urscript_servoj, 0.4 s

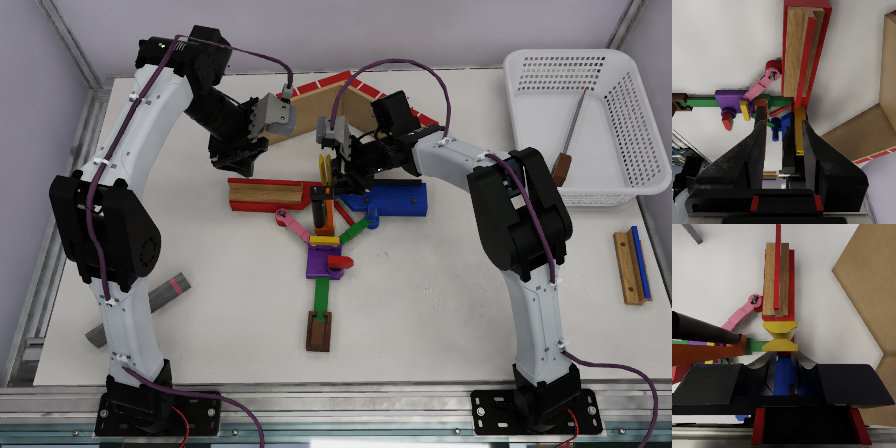R joints 26 125 88 -14 -48 -43, 412 22 52, 5 86 -51, 100 -5 2, 22. L joints -14 117 117 -83 29 76, 381 155 173, 0 -51 -86, 100 -4 2, 38. Camera -177 -14 929, 50 3 -87, 0 -100 -3
servoj([0.4554, 2.1781, 1.5356, -0.2374, -0.8413, -0.7480]) # right
rq_move(191) # right
servoj([-0.2506, 2.0373, 2.0424, -1.4404, 0.5086, 1.3302]) # left
rq_move(147) # left

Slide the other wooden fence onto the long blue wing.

servoj([0.4510, 2.1779, 1.5330, -0.2301, -0.8523, -0.7430]) # right
rq_move(128) # right
